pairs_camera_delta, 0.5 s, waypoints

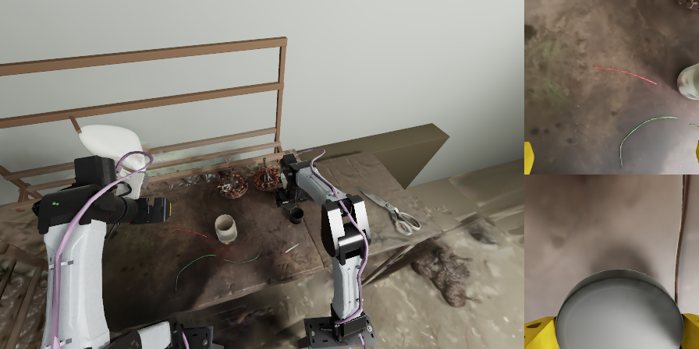R 111 116 883, -5 53 85, 97 -19 17, 65. L -322 101 586, -4 20 98, 100 -5 5, 94. Camera 817, 0 -65 -76

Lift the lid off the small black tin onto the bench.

R: position x=-32 y=+15 z=+38 rotation rx=-1.8 ry=+1.6 rz=+0.5 grip=-6
